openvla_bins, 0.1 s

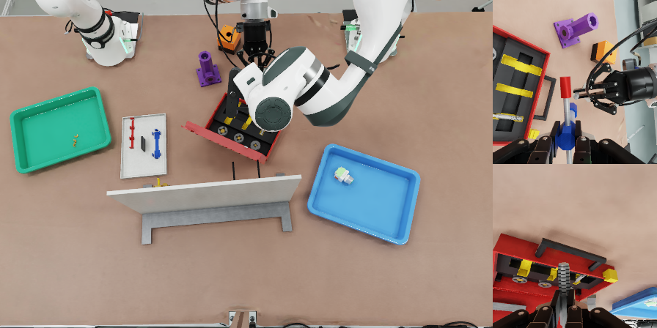R 35 -310 1089, 5 90 43, 100 -6 1, 13. L 40 -225 920, -3 -38 92, 12 -92 -37, 21. Camera 1043, -1 -33 -94

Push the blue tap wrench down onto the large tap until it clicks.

128 128 128 128 128 128 0 131 123 130 122 124 141 0
